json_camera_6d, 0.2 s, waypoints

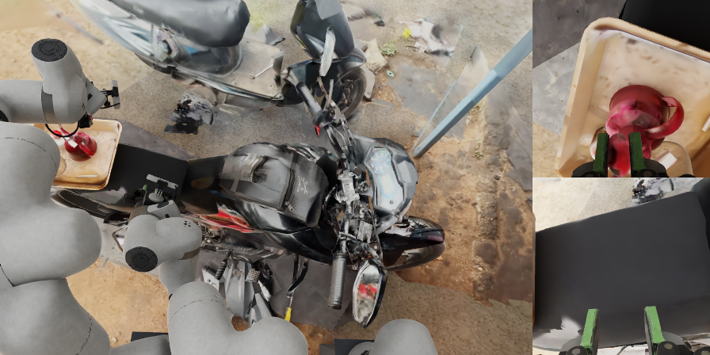R -356 44 1053, -24 -41 88, 86 33 38, 38. L -550 -181 1045, -25 27 93, 27 94 -20, 19. Camera 1910, -2 -40 -92
{"right": {"position": [-0.356, 0.044, 1.053], "rotation": [0.442, -0.854, -0.273, 0.864, 0.325, 0.383], "gripper": 0.038}, "left": {"position": [-0.550, -0.181, 1.045], "rotation": [0.931, -0.196, 0.308, 0.266, 0.942, -0.204], "gripper": 0.019}}

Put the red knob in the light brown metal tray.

{"right": {"position": [-0.356, 0.041, 1.054], "rotation": [0.437, -0.855, -0.279, 0.867, 0.319, 0.383], "gripper": 0.038}, "left": {"position": [-0.549, -0.180, 1.045], "rotation": [0.931, -0.193, 0.309, 0.267, 0.939, -0.217], "gripper": 0.000}}
